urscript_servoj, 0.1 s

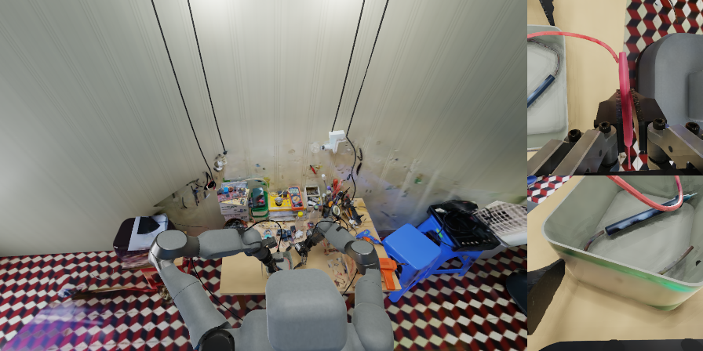R joints 4 68 -76 34 58 34 -81, 468 -51 31, -37 73 -57, 89 45 0, 100. L joints 139 54 -84 -106 -79 36 29, 349 14 150, -19 -39 -90, -96 -11 25, 8. Camera -112 66 1334, 70 0 -71, -3 -100 -3
servoj([0.0621, 1.1856, -1.3335, 0.5887, 1.0041, 0.5999, -1.4130]) # right
rq_move(0) # right
servoj([2.4244, 0.9482, -1.4644, -1.8451, -1.3765, 0.6264, 0.5025]) # left
rq_move(236) # left

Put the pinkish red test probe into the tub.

servoj([2.4528, 1.0661, -1.4037, -1.6567, -1.4357, 0.6160, 0.6198]) # left
rq_move(255) # left
